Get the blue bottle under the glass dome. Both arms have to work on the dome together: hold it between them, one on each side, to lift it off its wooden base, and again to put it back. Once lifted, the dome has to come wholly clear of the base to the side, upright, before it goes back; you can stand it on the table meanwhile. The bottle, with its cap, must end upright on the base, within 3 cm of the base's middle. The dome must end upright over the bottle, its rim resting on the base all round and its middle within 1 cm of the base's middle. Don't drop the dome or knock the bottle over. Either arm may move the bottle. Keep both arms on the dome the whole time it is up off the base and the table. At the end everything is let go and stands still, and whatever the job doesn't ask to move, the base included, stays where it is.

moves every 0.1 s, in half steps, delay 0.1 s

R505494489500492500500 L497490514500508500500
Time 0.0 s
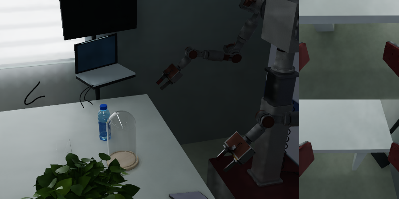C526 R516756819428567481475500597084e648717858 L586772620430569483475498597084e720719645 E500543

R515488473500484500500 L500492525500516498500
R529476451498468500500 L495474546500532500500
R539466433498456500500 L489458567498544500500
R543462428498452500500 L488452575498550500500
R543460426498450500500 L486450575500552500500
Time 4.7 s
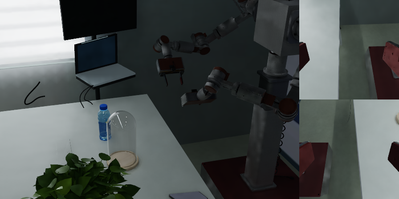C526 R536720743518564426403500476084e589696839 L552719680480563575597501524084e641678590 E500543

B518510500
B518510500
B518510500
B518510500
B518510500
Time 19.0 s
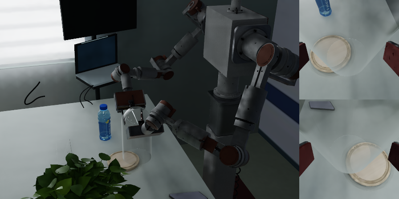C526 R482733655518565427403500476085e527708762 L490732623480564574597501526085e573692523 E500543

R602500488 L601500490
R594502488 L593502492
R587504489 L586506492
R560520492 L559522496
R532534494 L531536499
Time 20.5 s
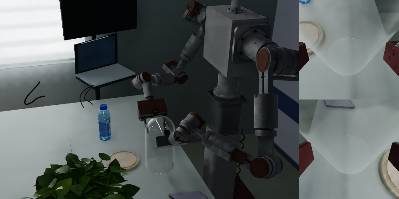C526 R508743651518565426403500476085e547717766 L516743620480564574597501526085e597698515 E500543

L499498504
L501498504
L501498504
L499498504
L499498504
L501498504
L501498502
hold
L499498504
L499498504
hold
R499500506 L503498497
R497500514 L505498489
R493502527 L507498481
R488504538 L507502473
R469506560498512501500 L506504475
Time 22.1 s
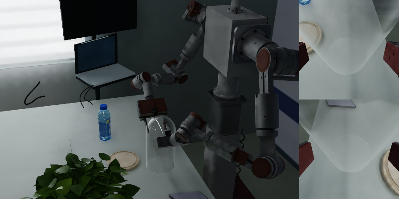C526 R508744654519565426403500475085e548717770 L518743618480563575597500525085e599697514 E500543

R448506576494522500500 L505504479
R434508591494530500500 L503502486
R426506599494534500500 L501500496
R425508603494534500500
R423508602493532502500 Le494492492
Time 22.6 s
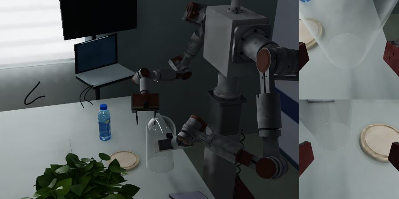C526 R493745676501560420400499498085e555717785 L519743614480563575597500526085e601695511 E500543

R423508602493532502500 Le492490492
R425506603492534500500
R425506601492534500500
R423508600494534500500
R419510593494538500500
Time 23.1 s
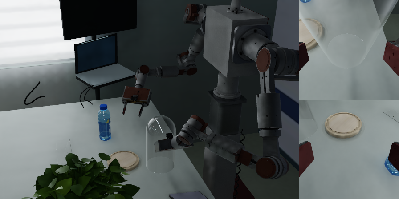C526 R472746702475554420404498529085e565715797 L519743615480563575597500526085e601694510 E500543

R415510582491542502500
R421516542494528500500
R431520505496512499500
R450512485
R472508479
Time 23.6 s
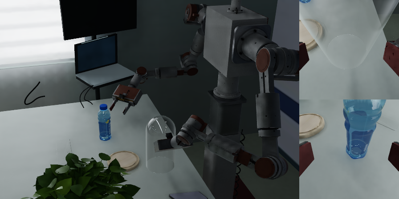C526 R452750716455550426414500552085e566715795 L518743615480563575597500525085e600694510 E500543

R489504485
R497500495
hold
hold
R487506495
R474512489
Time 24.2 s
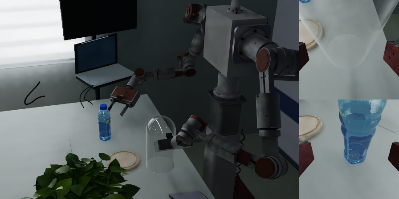C526 R449750713455550426414500552085e562715792 L518743615480563575597500525085e600694510 E500543

R463514474
R460516461
R464512454
R467508451
R474504456
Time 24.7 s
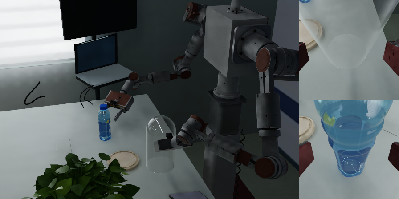C526 R441754705455550426414501552085e554716785 L518743615480563575597500525085e600694510 E500543

R478502464
R484502473
R488500481
R494498490500500500460
R499498498500500500460
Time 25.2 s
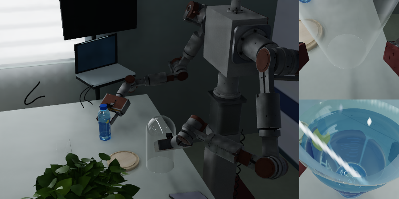C526 R436755698455550426414500552076e549716779 L518743615480563575597500525085e600694510 E500543

R500500500500500500460
R500500500500500500460
R500500500500500500460
R500488500
R500474500
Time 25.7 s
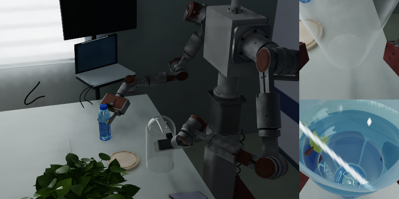C526 R436755697455550426414500552067e549716778 L518743615480563575597500525085e600694510 E500543

R500458500
R498446500
R498458500
R500474502
R500488502
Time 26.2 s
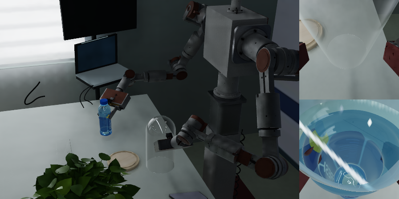C526 R437746696456550425414501551067e548715780 L518743615480563575597500525085e600694510 E500543

R498496500
hold
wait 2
R508498483500498500490
R517500465500496500490
R535500433500488500490
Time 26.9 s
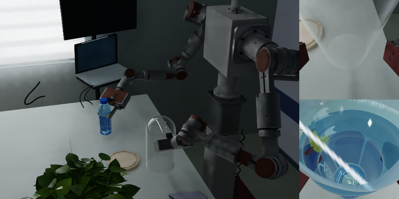C526 R437745695457550425414500551067e548715779 L518743615480563575597500525085e600694510 E500543

R548498405500484502490
R554498392500482502490
R556500390500480500490
R556498388500484500490
R556498388500490500490
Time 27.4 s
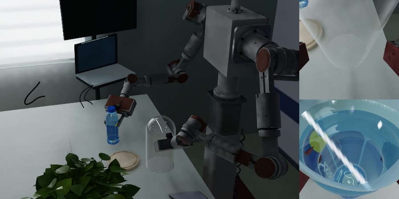C526 R451746670468551420407500537067e548716769 L518743615480563575597500525085e600694510 E500543

R556498390500490500490
R554498390498490500490
R546500406498492500490
R540502421500492500490
R525516450
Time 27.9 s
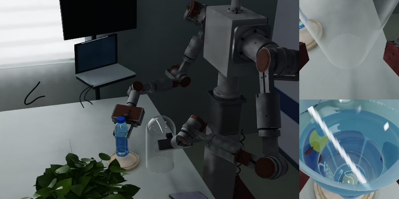C526 R464746643475551417404500529067e550717755 L518743615480563575597500525085e600694510 E500543

R513526472
R505524489
R503516497
R500512500
R500510500
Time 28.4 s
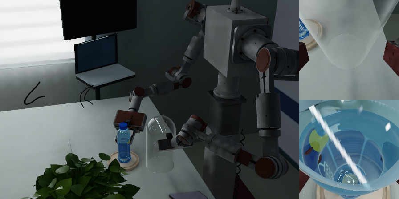C526 R467751638476550417404500528067e551716751 L519743615480563575597500525085e600694510 E500543

R502508500500500500517
R502504500500500500517
R500502500500500500513
hold
hold
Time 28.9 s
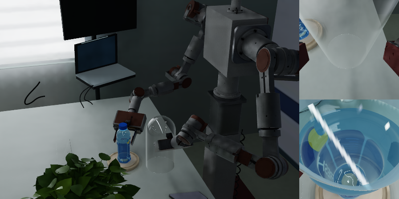C526 R466751638476550417404500528083e551716752 L519743615480563575597500525085e600694510 E500543

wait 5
R505498520
R511496538
R518496560
R522494576
R543490583502494499500
R562482583504490499500
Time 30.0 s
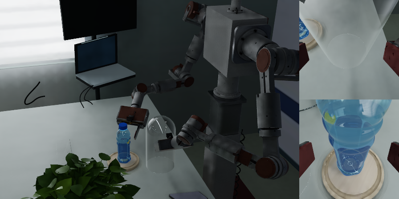C526 R470750648476550417404499527083e555718759 L519743615480563575597500526085e600694510 E500543

R582484558510472500500
R599490531516454500500
R602488511518448500500
R601488500516450500500
R580490493513460499500
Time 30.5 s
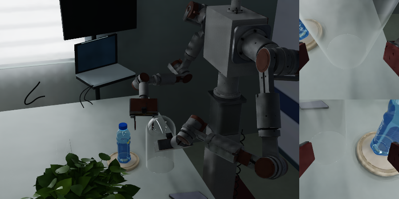C526 R495745661504560420400499494083e554718774 L518743615480563575597500525085e600694510 E500543

R560492490510470500500
R539494483506486501500
R526496480
R514498487
R505500497
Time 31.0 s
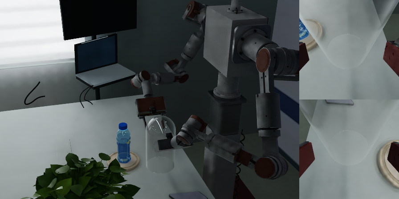C526 R507744658518564426403500476083e548717771 L518743615480563575597500525085e600694510 E500543

hold
hold
R502500484 L497500512
R505500470 L494500523
R507500471 L492500523
R505500479 L494500517
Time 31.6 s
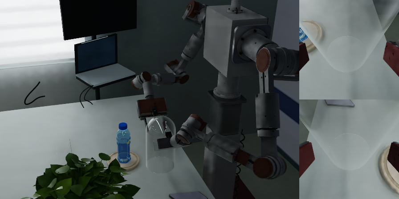C526 R508744654518564426403499476083e549717769 L518743618480563575597500525085e599695512 E500543

R504498484 L497498512
R503498488 L498498510
R502500492 L498500508
R501500494 L499500506
R501500494 L499500504
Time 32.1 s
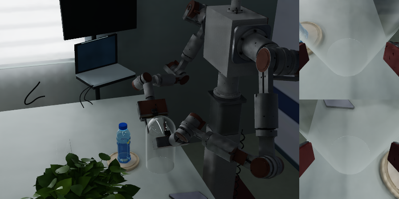C526 R509744651518565426403499476084e549717766 L517743620480563575597501526085e597696514 E500543

R501500496 L499498504
R501500496 L499498504
R500500500500500500500 L500500500 B500500500
R500500500 L500500500
R511500499 L511512497
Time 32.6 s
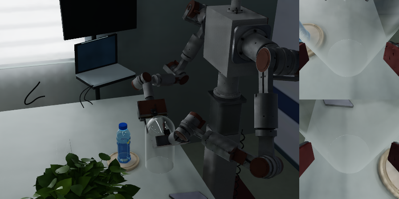C526 R508744651517565426403499477084e548717766 L516742620479563575597501526085e597696514 E500543

R503500505 L504504491
Le502498499
hold
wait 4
R503500497499498498500 L501500504
R503500495 L501502506
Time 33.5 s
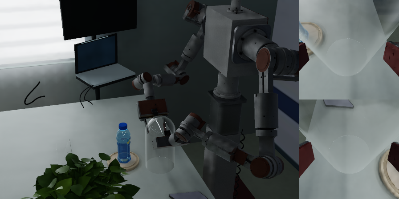C526 R509744651517565426403499476084e549717766 L517742619480563575597500525085e597696514 E500543

R503498495 L500502508
R504498493500498498500 L501502506498500501500
R503500495 L501500504
R503500497 L501500504
R503500497 L501500504
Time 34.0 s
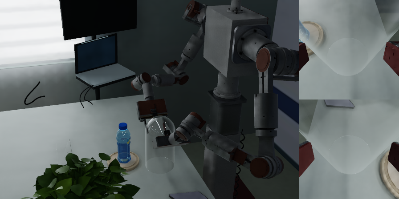C526 R508744651519565426403500476084e548717765 L516743620479564574597502526085e597697514 E500543

R503500497 L501500504
R503492497 L499494504
R503486497 L499486504
R503470497 L501470504
R503454497 L500456502
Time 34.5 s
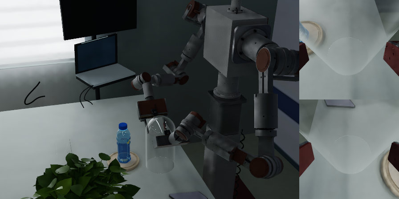C526 R509743651519565427403502476084e547717765 L517742620480565574597501526086e597697514 E500543

R499460498 L500462502
R499472496 L500472502e497502503
R501486496 L500484502e501504506
R501494496 L499494504
R502496499 L499498504
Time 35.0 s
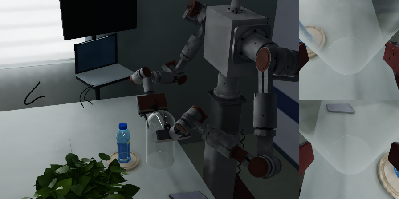C526 R509736651519565427403501476084e545716764 L517735620480565573597501526086e595696514 E500543

L499498504
L501496504
L501496502
hold
L499496504
L499496504
hold
R501498496
R501498496
R500496498
R500496498
hold
R497476497 L495476503
R492456498 L489456503
R480418499 L478418505
R471388499 L471388507
R467376500 L466374506
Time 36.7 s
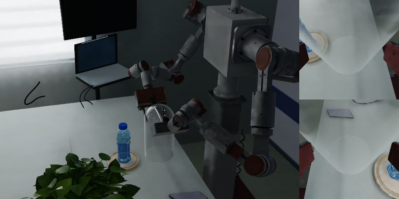C526 R507728651519565427403502476084e540715762 L515727620480565573597501526086e591694513 E500543

R467374498 L466374504e387320414
R468372496 L465374502e411344451
R469370499 L466370504
R455378499 L453378507
R442388500 L440388508e444482534
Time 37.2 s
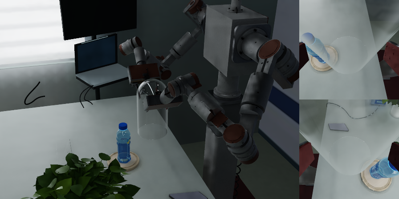C526 R497693652519565427403502476085e519702752 L505692621480565574597500526086e566656500 E500543

R420428505 L419428513e442528558
R399464508 L401466519
R393494508 L393492523
R393508508 L394506519e444530575
R418544508 L419542517e468558570
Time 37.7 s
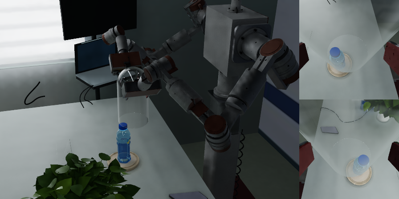C526 R473681654519565426403501476085e504689749 L481681623480565573597501526086e553656511 E500543

R441574506 L442574516
R471596501 L471594509
R492600498e537544507 L492600506
R502604499e542546506 L501604504e528576530
R502604499 L503604505e528578536
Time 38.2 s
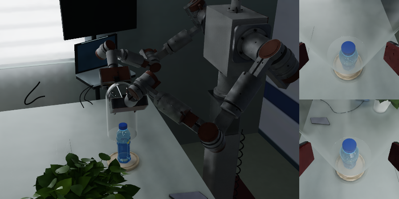C526 R463703656519565426403501476085e507693752 L470703624480565573597502525086e551669523 E500543

R502602499 L504604507
R503600497 L501600504
R503584497 L501584504
R502568499 L503568505e515538524
R502548499 L501546504e511530521
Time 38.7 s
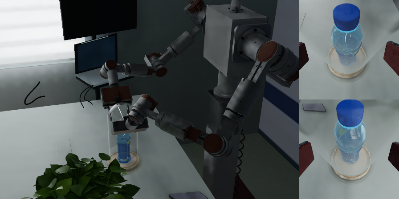C526 R463729656519565426403501476085e515700754 L471729625480565574597501526086e557683530 E500543

R502534499 L501532504
R500514498 L501516504
L499502504
R501496496 L500496502
R501496496 L500496502
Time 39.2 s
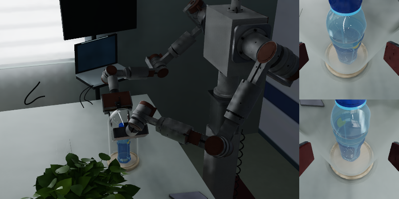C526 R463736656519565426403501476085e517701754 L471735625480565574597501525086e559687533 E500543

R500496498 L499496504
R500496498 L501496504
R501496496 L501496502
R501498496 L499496504
L499496504
R500496498 L499496504
R500496498 L500496502
R502496499 L500496502
R500496498 L499494504
R500496498 L501496504
R500496498 L500496502
R499504498 L497504503
R495512497 L493512502
R497512497 L495512503
R499508496 L499508504
R501506496 L499506504
R500504498 L499502504
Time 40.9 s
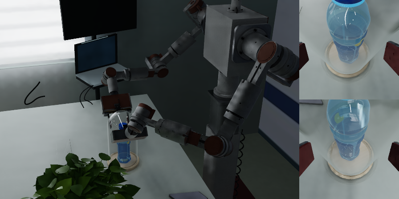C526 R462739656519565426403501476085e517701754 L470738625480565574597501526086e559687534 E500543

L500500502
R501500496 L500502502
R501502496
R502502499 L499502504
hold
